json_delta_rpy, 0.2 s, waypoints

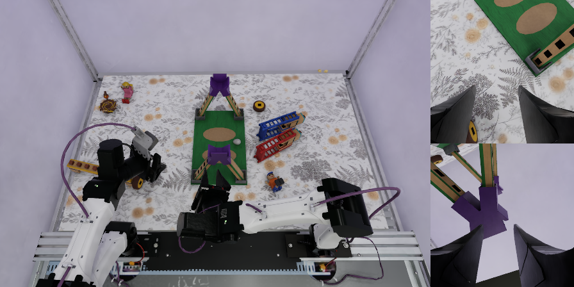R 164 34 198, 87 19 -45, 0 93 38, 36. L 240 212 138, 69 -54 -49, -61 -79 2, 53. Camera -169 11 944, 51 1 -86, 1 -100 -1

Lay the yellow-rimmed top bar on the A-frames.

{"left": {"position": {"x": -0.4, "y": 32.6, "z": -8.8}, "rotation": {"roll": 0.5, "pitch": 3.3, "yaw": 16.5}, "grip": 0.59}}
